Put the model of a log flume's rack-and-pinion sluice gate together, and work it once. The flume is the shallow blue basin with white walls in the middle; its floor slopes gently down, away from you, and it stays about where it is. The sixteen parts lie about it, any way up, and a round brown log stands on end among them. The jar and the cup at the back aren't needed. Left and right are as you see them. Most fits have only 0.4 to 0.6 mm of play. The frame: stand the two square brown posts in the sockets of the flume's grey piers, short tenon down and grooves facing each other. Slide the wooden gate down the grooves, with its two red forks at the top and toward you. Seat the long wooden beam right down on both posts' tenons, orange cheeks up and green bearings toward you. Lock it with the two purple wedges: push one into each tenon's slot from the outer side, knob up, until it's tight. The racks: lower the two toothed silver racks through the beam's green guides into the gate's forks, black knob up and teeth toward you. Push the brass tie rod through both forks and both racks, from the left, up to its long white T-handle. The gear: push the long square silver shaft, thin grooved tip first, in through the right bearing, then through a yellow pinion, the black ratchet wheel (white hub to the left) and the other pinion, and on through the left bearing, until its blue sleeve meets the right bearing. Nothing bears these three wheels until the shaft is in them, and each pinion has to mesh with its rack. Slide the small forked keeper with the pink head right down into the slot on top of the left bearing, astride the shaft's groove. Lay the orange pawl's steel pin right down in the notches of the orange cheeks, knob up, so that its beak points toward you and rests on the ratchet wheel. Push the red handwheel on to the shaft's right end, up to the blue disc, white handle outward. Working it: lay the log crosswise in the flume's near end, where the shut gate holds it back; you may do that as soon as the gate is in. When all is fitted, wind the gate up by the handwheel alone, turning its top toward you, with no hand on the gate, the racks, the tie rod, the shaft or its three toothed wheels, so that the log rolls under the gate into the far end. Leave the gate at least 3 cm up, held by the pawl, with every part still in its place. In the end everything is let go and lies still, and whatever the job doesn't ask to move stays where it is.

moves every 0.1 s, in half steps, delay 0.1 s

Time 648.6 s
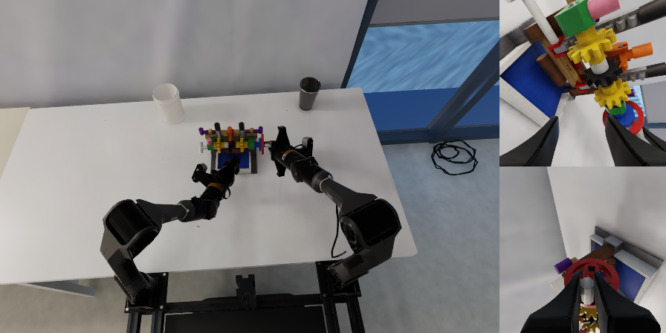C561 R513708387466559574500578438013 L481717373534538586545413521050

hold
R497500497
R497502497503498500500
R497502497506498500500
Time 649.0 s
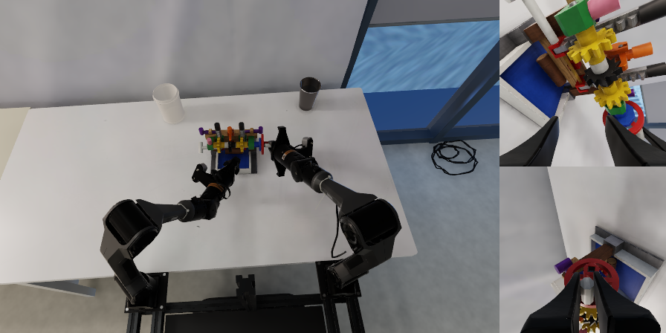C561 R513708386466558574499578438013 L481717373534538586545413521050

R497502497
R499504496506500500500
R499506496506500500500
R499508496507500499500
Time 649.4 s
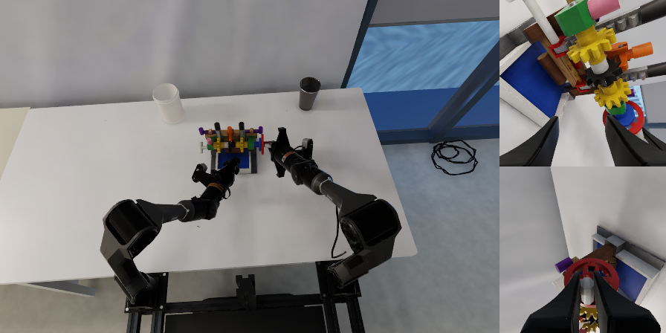C561 R513708386466556576499580441013 L481717373534538586545413521050

R499508496507500499500
R499510496507500499500
R499512496507498499500
R499512496507498499500
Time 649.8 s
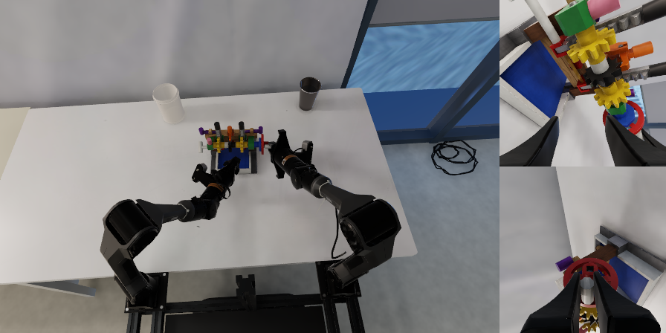C561 R512708386466552579498583445013 L481717373534538586545413521050

R499512496507500499500
R499514496507500496500
R499514496507498496500
R500516494506498498500
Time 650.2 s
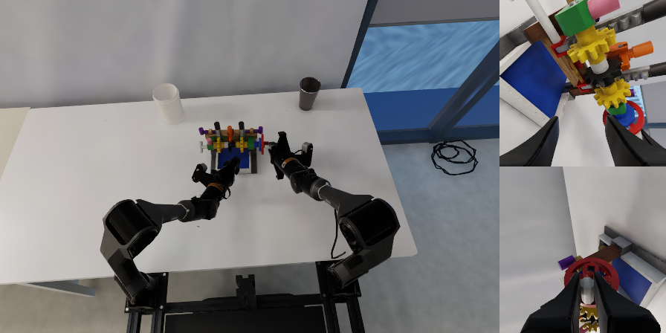C561 R512708386466547582498586450013 L481717373534538586545413521050

R499518493506498498500
R499520493
R499520493504498496500
R499520493504498496500
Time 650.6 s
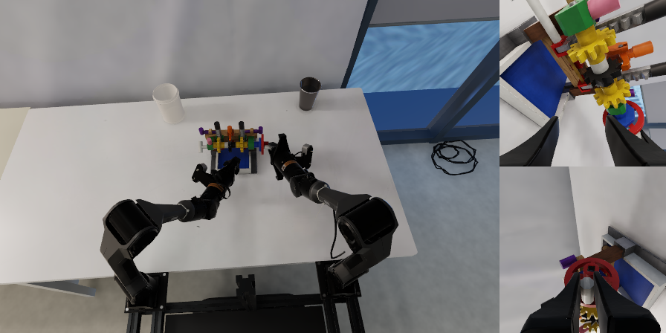C561 R512709386466543584498589454013 L481717373534538586545413521050

R498522494504498496500
R498522494504498496500
R498524494504498496500
R498524494504498496500
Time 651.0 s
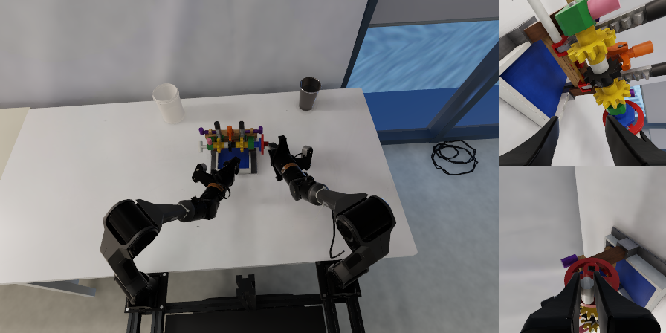C561 R512709385466538586497591459013 L481717373534538586545413521050

R498526494504498496500
R498526494
R498528494502496496500
R499528496502496496500
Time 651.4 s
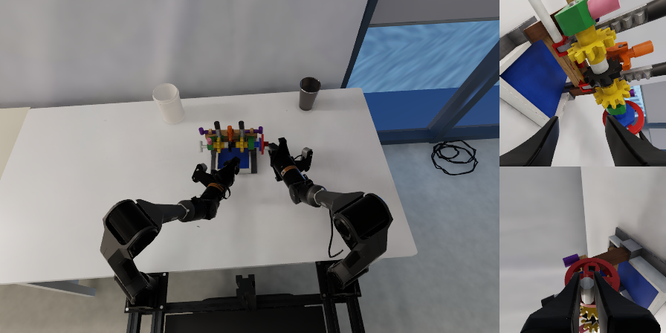C561 R512709385466534588497593463013 L481717373534538586545413521050

R499530496502498496500
R499530496502498496500
R499532496503498495500
R497532497503498495500
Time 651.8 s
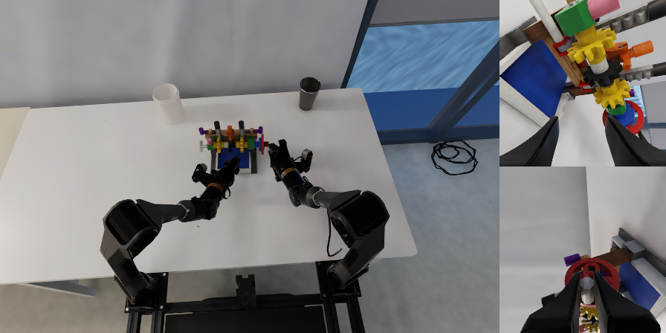C561 R512709385466529590497595469013 L481717373534538586545413521050

R497534497502496496500
R497534497500496494500
R497536497500496494500
R497538497499496496500
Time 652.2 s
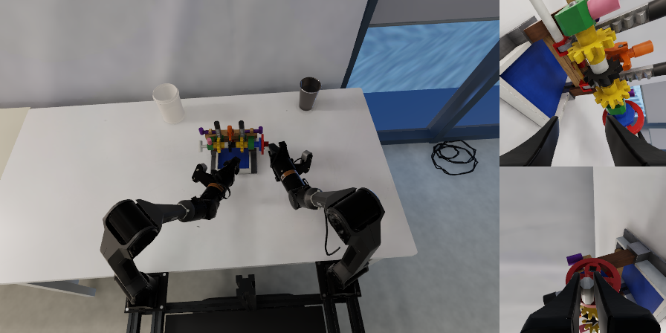C561 R512709385467524591497596474013 L481717373534538586545413521050

R497538497499496496500
R497540497498496494500
R497542497498498494500
R497542500498498494500
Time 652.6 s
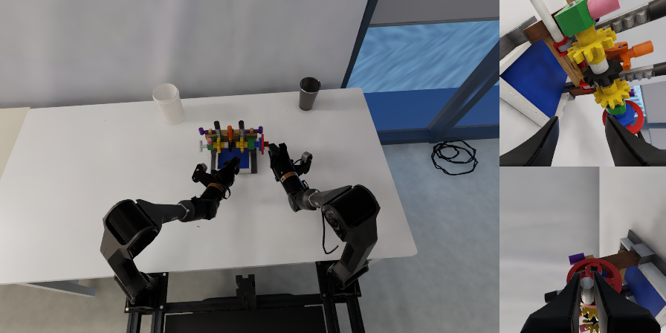C561 R512709385467519592496598479013 L481717373534538586545413521050

R497544500498496494500
R496546498498496494500
R497546500496496493500
R497548500496496493500
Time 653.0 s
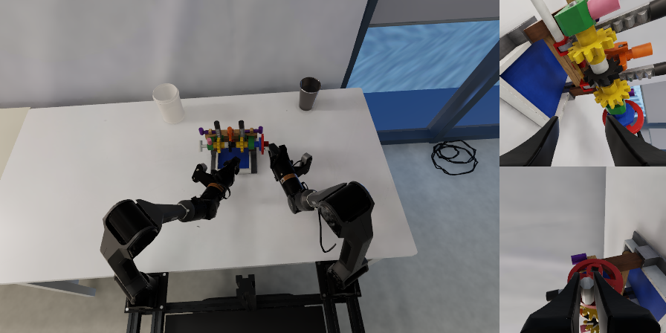C561 R512709386467514593496599484013 L481717373534538586545413521050

R496546498493496493500
R496548498491496492500
R496546498488496492500
R496546498488496492500
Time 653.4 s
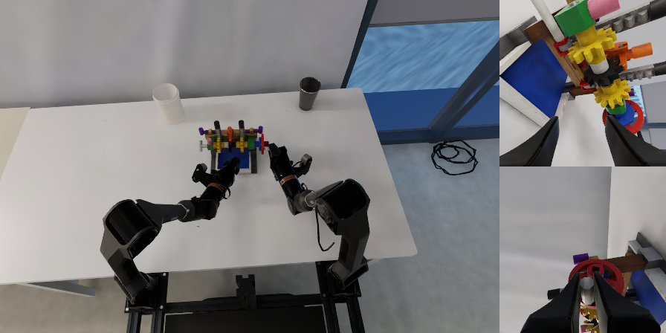C561 R513709386467510594496599488013 L481717373534538586545413521050

R496546498486496494500
R496546498486496494500
R496546498486496494500
R496546498488496492500
R496546498488496492500
R496546498486496494500
R496548498485496492500
R496548498485496492500
R496546498486496494500
R500500500500500500500
hold
R500508500
R499508501
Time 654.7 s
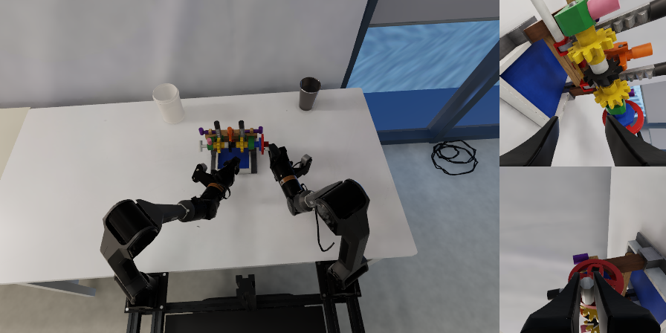C561 R512709385468510594496599488013 L481717373534538586545413521050

R499508501
R503502503
R505498506494500500500
R505498506492500500500
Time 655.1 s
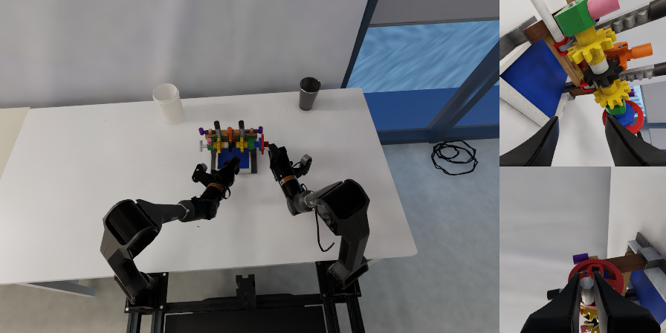C561 R512709385468511594496599487013 L481717373534538586545413521050

R505498506492500500500
R505500506492500500500
R505498506494500500500
R505498506494500500500
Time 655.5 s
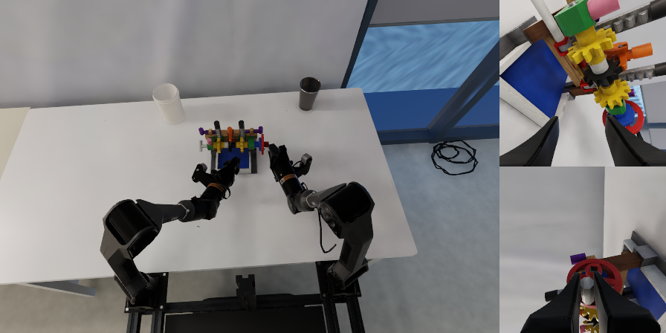C561 R512709385468516593496598482013 L481717373534538586545413521050

R505498506494498500500
R505498506493498498500
R505498506493500498500
R505498506493500498500
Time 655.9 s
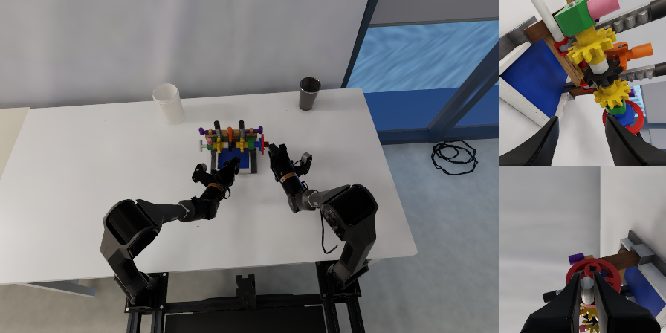C561 R512709385467519592496598479013 L481717373534538586545413521050

R502498506494500500500
R504498507494500500500
R504498507493500498500
R502498506492500500500
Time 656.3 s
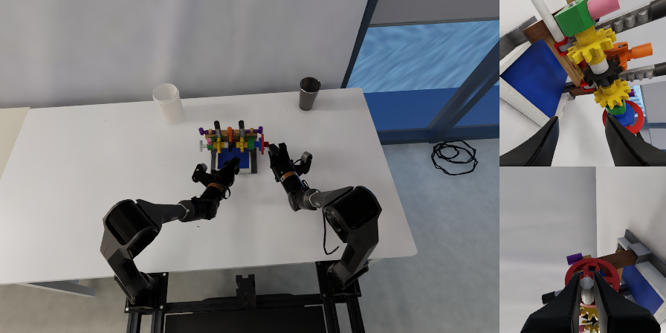C561 R512710385467523592497597474013 L481717373534538586545413521050

R502498506492500500500
R502498506494500500500
R502498506494500500500
R502498506494500500500
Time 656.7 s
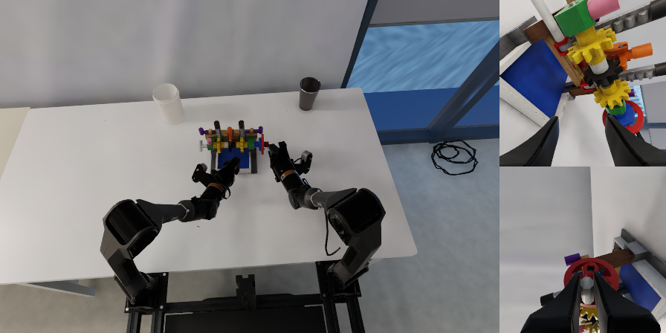C561 R512710385467526591497596471013 L481717373534538586545413521050

R502498506493498498500
R502498506492498500500
R502498506492500500500
R502498506493500498500
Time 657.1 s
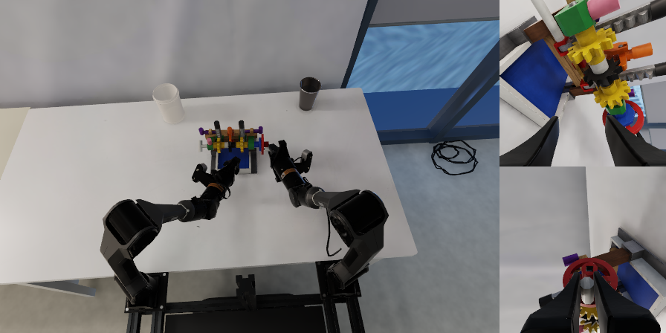C561 R512710385466530589497594467013 L481717373534538586545413521050

R502498506494500500500
R502498506494500500500
R502498506493500498500
R502498506493500498500
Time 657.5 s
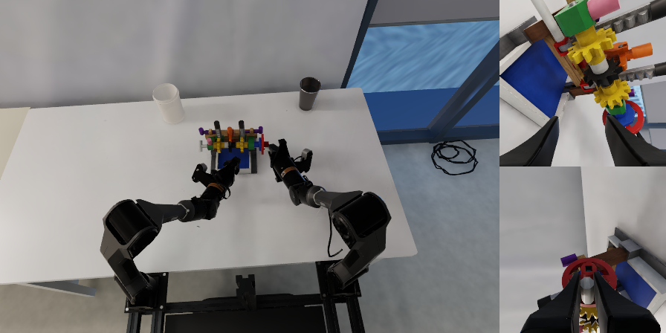C561 R512710385466534588497593463013 L481717373534538586545413521050

R502498506493498498500
R502498506493498498500
R502498506493500498500
R502496506493500498500
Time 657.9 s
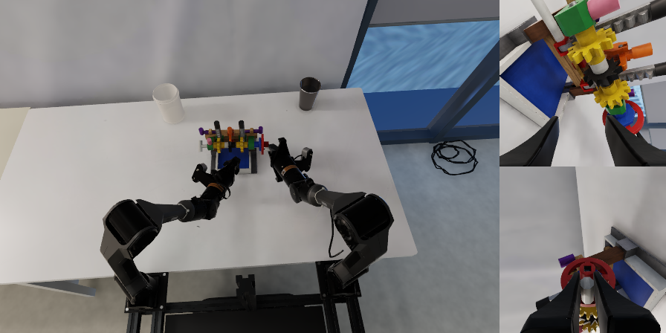C561 R512710385466538586498591459013 L481717373534538586545413521050

R502496506
R501496504496500498500
R501496504494500500500
R500498506493498498500
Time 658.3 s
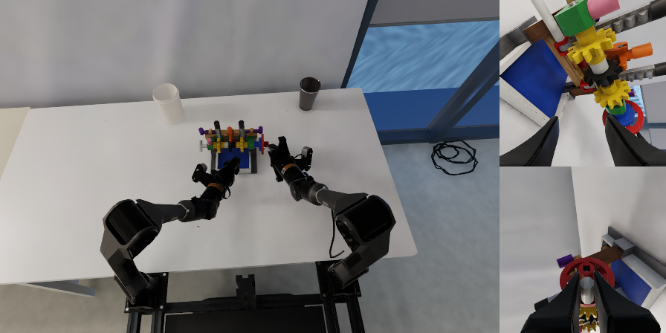C561 R512710385466541584498590456013 L481717373534538586545413521050

R501498504493498498500
R501496504493500498500
R501496504494500500500
R501496504494500500500
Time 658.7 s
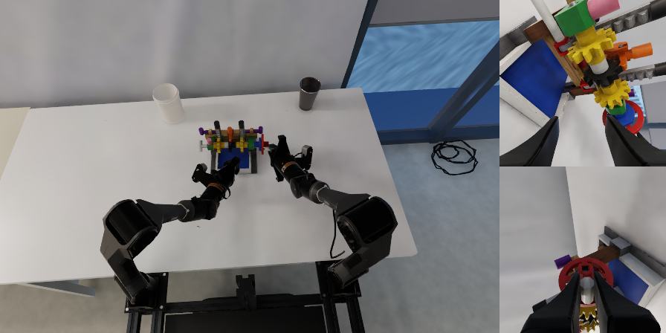C561 R512710385466545582499587452013 L481717373534538586545413521050

R501496504494500500500
R500496506494500500500
R501496504494498500500
R501496504
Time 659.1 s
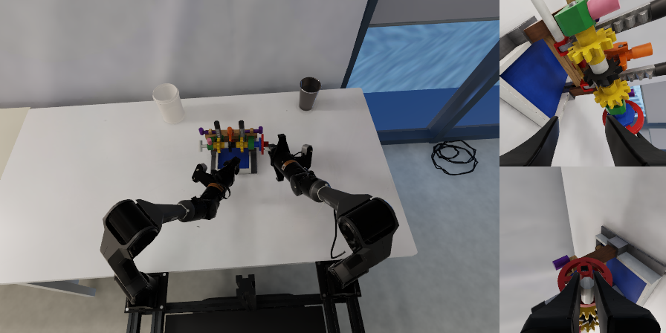C561 R512710385465548580499586448013 L481717373534538586545413521050

R501496504
R501496504
R500496506
R501496504
